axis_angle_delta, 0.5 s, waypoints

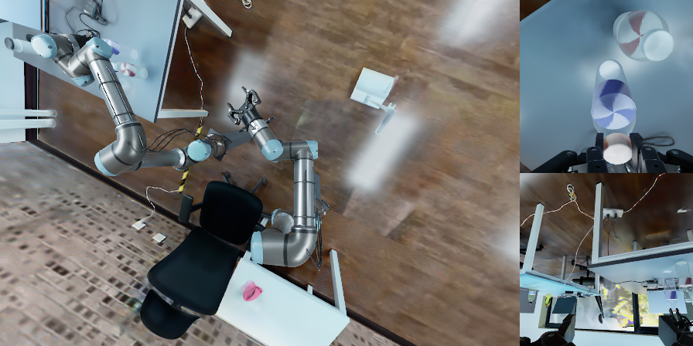R 386 255 1073, 28 88 -38, -95 30 0, 88. L 237 1026 1035, 14 39 -91, -94 34 0, 31. Camera 493 -72 1954, -36 7 -93, 49 -83 -25

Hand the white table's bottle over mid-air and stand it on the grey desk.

right rotation: 0.58 -0.82 -0.02 0.1; gripper: 8.7
left position: -0.5 0.5 -0.1; rotation: 0.25 -0.11 0.96 0.6; gripper: 0.0
